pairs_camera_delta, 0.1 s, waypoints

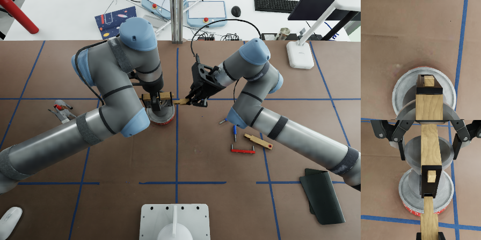R 37 -85 654, -58 34 74, -10 -93 35, 25. L -93 -83 628, 0 35 94, -10 -93 35, 81. Camera 696, 1 -35 -94

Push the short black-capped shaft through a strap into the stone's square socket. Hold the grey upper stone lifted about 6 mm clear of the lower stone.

R: position x=-2 y=+0 z=-2 rotation rx=+0.1 ry=-0.3 rz=-0.3 grip=-25 | L: position x=+1 y=-1 z=-1 rotation rx=+0.1 ry=-0.5 rz=-0.1 grip=-41
